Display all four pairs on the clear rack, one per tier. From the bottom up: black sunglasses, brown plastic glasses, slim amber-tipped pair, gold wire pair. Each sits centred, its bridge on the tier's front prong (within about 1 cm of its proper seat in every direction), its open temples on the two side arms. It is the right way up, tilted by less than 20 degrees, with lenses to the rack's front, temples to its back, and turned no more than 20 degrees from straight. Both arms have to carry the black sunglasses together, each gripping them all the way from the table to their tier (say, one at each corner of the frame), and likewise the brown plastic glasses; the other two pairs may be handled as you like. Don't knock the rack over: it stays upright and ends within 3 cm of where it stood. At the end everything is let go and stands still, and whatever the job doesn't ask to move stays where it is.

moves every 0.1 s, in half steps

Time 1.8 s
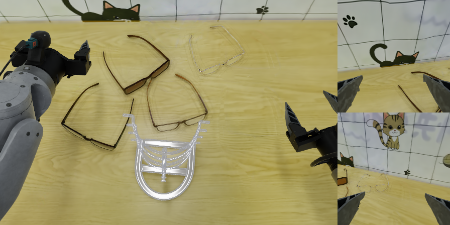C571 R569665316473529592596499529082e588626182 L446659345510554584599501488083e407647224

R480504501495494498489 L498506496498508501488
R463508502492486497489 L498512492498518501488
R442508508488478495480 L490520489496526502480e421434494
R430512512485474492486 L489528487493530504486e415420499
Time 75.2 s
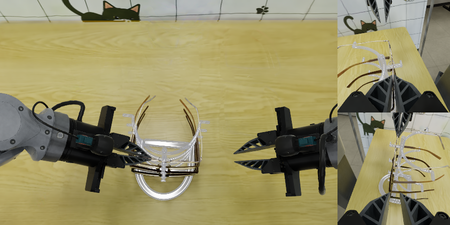C571 R528652282423564502497492600013e617583219 L490655282581558494485510402002e378597240

L500500500500500500514
L500500500500500500510
L500500500500500500506
hold
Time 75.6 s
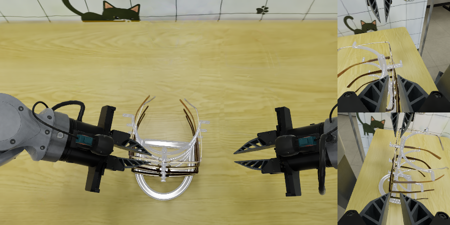C571 R528652282423564502497492600013e617583219 L491655282581558494485510402011e378597239

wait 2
L485488501
L468476502
L448462521
L438454533
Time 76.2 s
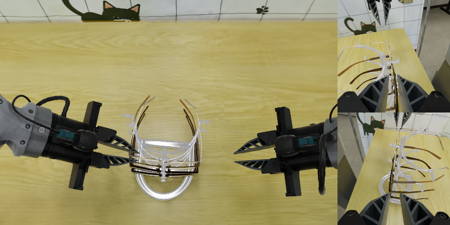C571 R528652282423564502497492600013e617583219 L484649283581557492484509402011e377594236

L447464546
L465478546
L478484537
L485486529
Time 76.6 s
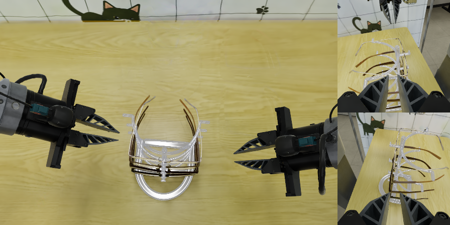C571 R528652282423564502497492600013e617583219 L477645290581558494485510402011e377592235

L491488522
L494492519
L495492516
L495494516
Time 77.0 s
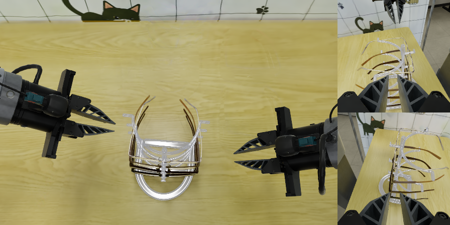C571 R528652282423564502497492600013e617583219 L475644293581558494485510402011e377593236

L497494517
L496494515
L496494515
L496494511
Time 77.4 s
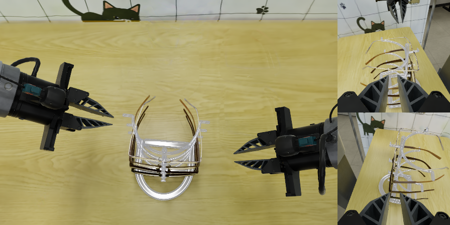C571 R528652282423564502497492600013e617583219 L474643296581558494485510402011e377594238

L500496504
hold
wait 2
Le502518499
Le505540496
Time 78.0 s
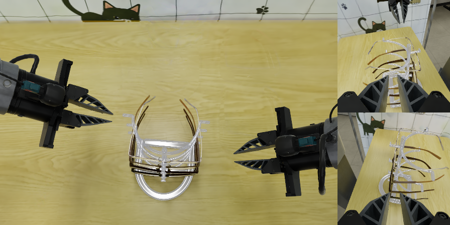C571 R528652282423564502497492600013e617583219 L474642297581558494485511402011e378596238

L501502497e506562490
L500506496e513576489
L498508496e518588487
L496510495e524598486
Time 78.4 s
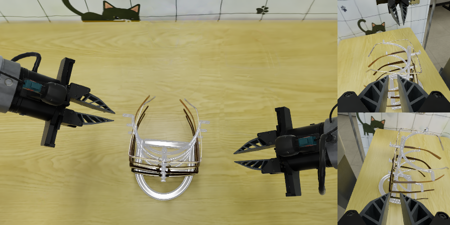C571 R528652282423564502497492600013e617583219 L475642297581558494484512402011e379605237

L493510495e531608482
L490510498496496500500e540614481
L488510499496494500500e546614480
L487506502496492500500e551612482
